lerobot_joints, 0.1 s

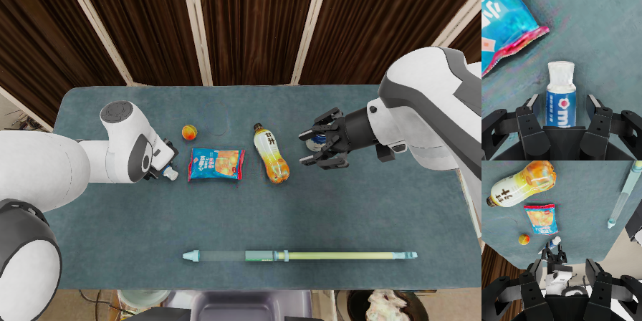R joints 8 -3 -14 -128 47 109 19, 489 -140 294, -5 71 -71, -100 1 7, 54. L joints 9 22 -5 -133 2 154 80, 515 273 33, -2 -2 -100, -84 54 0, 58. Camera 220 -12 859, 38 3 -93, 7 -100 -1
{"right_j1.pos": 7.9, "right_j2.pos": -2.9, "right_j3.pos": -13.5, "right_j4.pos": -128.3, "right_j5.pos": 46.8, "right_j6.pos": 108.6, "right_j7.pos": 19.4, "right_grip.pos": 63, "left_j1.pos": 8.6, "left_j2.pos": 22.3, "left_j3.pos": -5.3, "left_j4.pos": -132.9, "left_j5.pos": 1.7, "left_j6.pos": 153.9, "left_j7.pos": 79.9, "left_grip.pos": 68}

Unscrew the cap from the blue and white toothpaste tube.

{"right_j1.pos": 7.9, "right_j2.pos": -2.9, "right_j3.pos": -13.5, "right_j4.pos": -128.3, "right_j5.pos": 46.8, "right_j6.pos": 108.7, "right_j7.pos": 19.3, "right_grip.pos": 63, "left_j1.pos": 7.7, "left_j2.pos": 24.0, "left_j3.pos": -4.1, "left_j4.pos": -132.0, "left_j5.pos": 3.4, "left_j6.pos": 155.7, "left_j7.pos": 79.1, "left_grip.pos": 68}
